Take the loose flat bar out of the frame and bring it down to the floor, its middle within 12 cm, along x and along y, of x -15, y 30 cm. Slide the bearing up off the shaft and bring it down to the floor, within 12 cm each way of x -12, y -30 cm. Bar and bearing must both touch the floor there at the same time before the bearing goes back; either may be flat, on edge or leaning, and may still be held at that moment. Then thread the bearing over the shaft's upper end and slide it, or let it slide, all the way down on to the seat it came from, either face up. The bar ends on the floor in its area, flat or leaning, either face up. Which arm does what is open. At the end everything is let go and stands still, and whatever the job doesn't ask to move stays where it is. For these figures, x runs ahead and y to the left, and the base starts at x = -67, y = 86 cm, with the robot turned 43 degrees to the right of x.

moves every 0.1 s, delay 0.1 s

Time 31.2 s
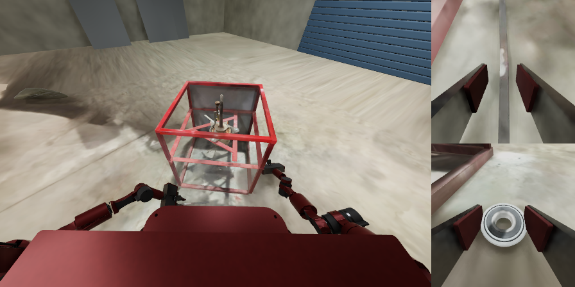C547 R596730409488556582599500514051e605649280 L452730327559581507510500401035e364649261 E500547

R500500500500500500490
R500500500500500500490
R501505497
hold
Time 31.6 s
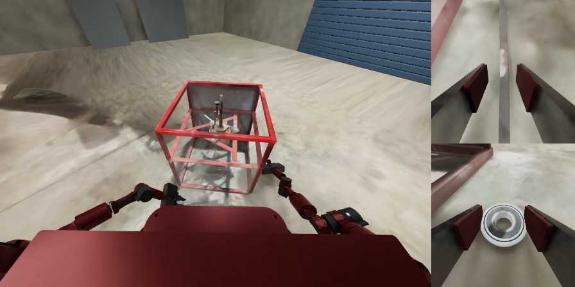C547 R597730409488556582599500514051e605649280 L452730327559581507510500401035e364649261 E500547

hold
hold
R500494499 L500494500
R500485499 L500487500
R499480499 L499477500
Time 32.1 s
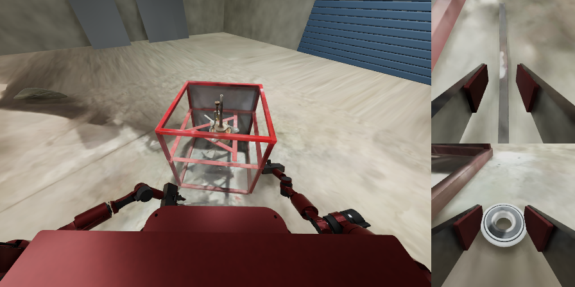C547 R596729408488557581599501513051e607650279 L453728327559580507511500401035e364649261 E500547

R501485499500498497490 L498484500
R503480499 L498483500
R501460499 L491470501500500500507
R500449498 L484464502500500500507
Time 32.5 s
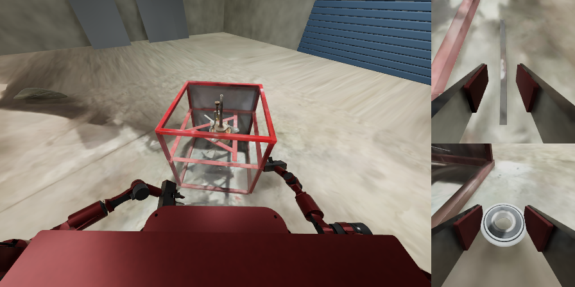C547 R596718408488557581599500514051e609652273 L452718327559580507511500401038e360647261 E500547

R500443499 L480462503500500501510
R501439500 L476463503500500501509
R500439499 L478468503500500500508
R500438500 L481473502500500500507
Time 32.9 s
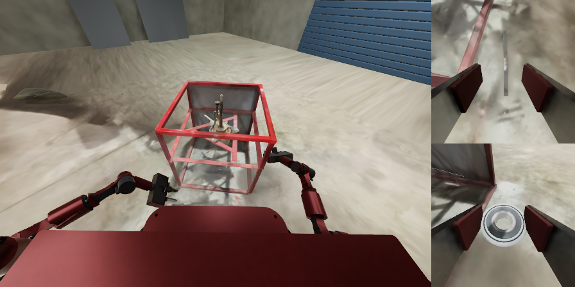C547 R597692408488557581599499515051e605653269 L443703328559581506511500401053e350641262 E500547

R500437501 L487482502
R500437500 L491490501
R500436501 L495495500
R500435501
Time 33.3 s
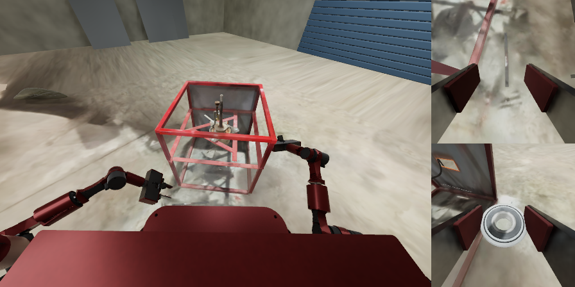C547 R596665407488557581599499515051e604651274 L438695329559581507511500401057e345636263 E500547

R500435501
R500435501
R500435501
R500435501
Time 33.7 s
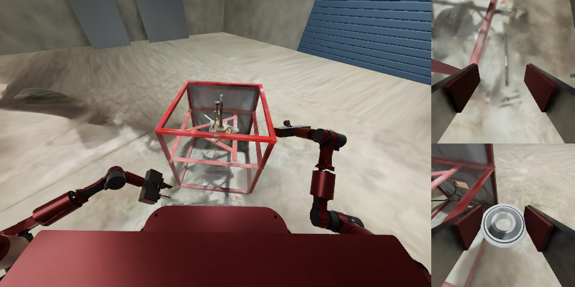C547 R596637407488557581599499515051e604644286 L438695329559581507511500401057e345636263 E500547

R500435501
R500435501
R493435501
R487436501
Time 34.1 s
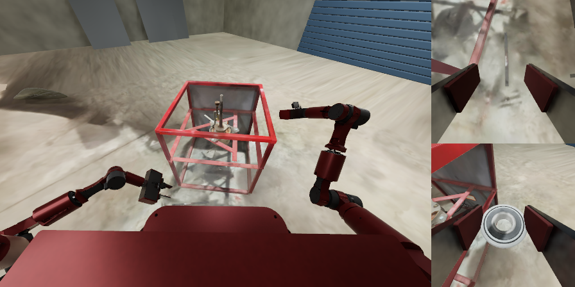C547 R596610408488557581599499515051e604631301 L438695329559581507511500401057e345636263 E500547

R473444502
R460451503
R449465503
R441477503500498500490
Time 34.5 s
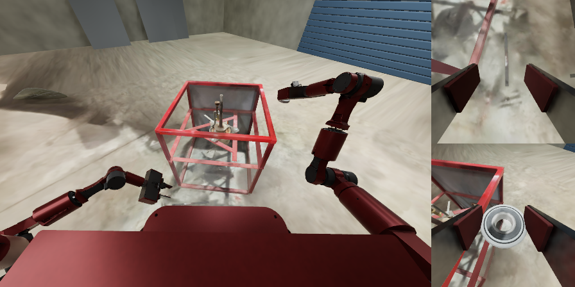C547 R583587408489557582599499514051e596616313 L438695329559581507511500401057e345636263 E500547

R436487503
R435494504e452490497
R436497504500498500490e451491494
R433497503
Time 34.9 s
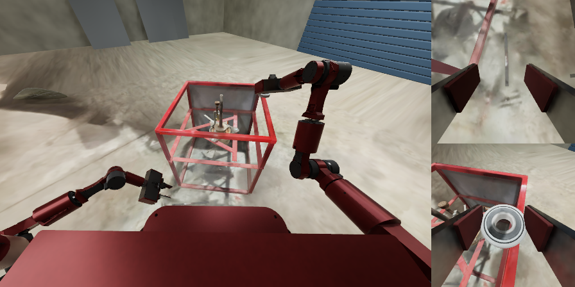C547 R556583410487558581599499516051e579609315 L438695329559581507511500401057e345636263 E500547

R434497503
R436498503501498499490
R439499503
R445501504e438483473
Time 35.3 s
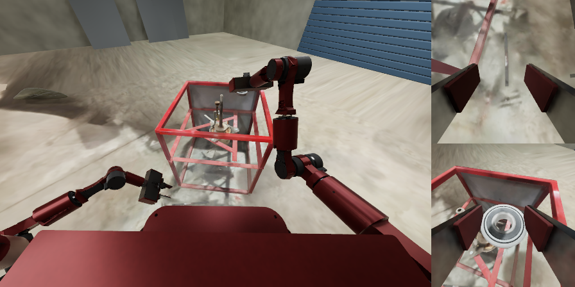C547 R529582411486557581598499518051e562603311 L438695329559581507511500401057e345636263 E500547

R456504504
R462507502
R474506502
R485503502
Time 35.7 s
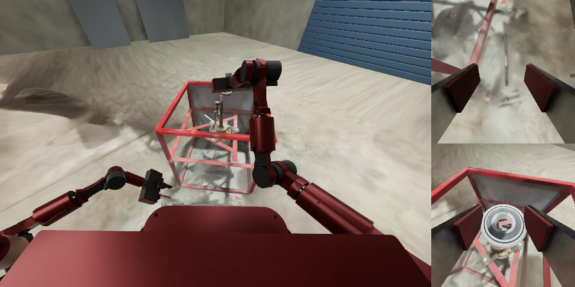C547 R511584413485557581598499518051e542597301 L438695329559581507511500401057e345636263 E500547

R494500501
R498499500
hold
hold
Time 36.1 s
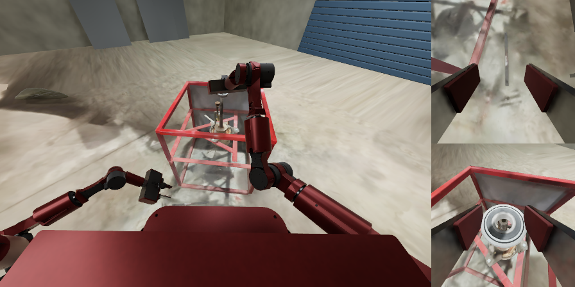C547 R508586414485557581598499518051e539596299 L438695329559581507511500401057e345636263 E500547

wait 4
R500500506499499501490
R499501511
R500500508 L500498500
R501500503
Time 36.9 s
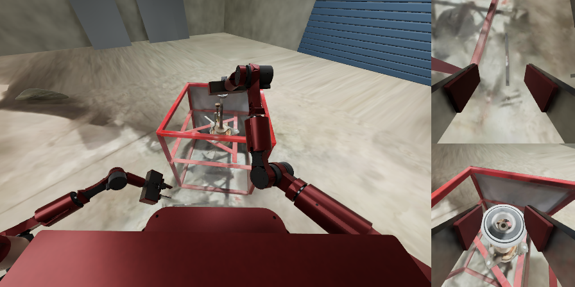C547 R508588416484557580598500519051e540596300 L438698329559581507511501401057e345637263 E500547

R500503501
R500505500
R500506500
R500507500
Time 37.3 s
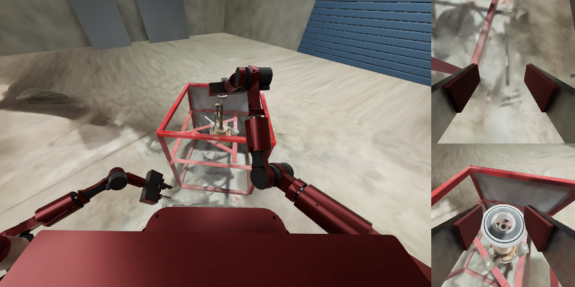C547 R508590417484557580598500519051e540596300 L438698329559581507511501401057e345637263 E500547

R500504500
hold
hold
hold
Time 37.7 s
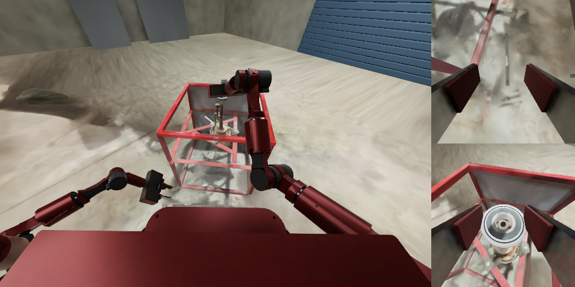C547 R508592417484558580598500519051e540598299 L438698329559581507511501401057e345637263 E500547

R500505500
R500512500
R500522499
R500529499501500500490
R500533500
